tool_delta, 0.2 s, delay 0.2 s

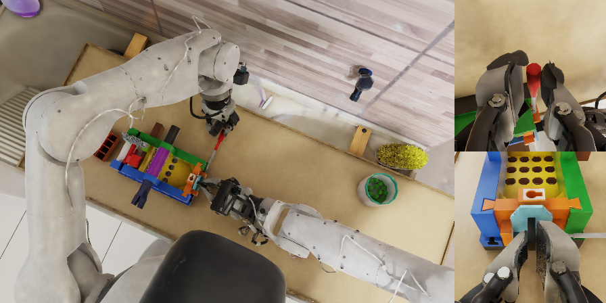R -53 980 124, -87 25 43, 44 -1 90, 6. L -9 994 266, 10 93 -36, 88 -25 -40, 11. Camera 1060, 0 98 21, 100 0 0

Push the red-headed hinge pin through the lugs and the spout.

R500500500500500500494 L497498501500500500489
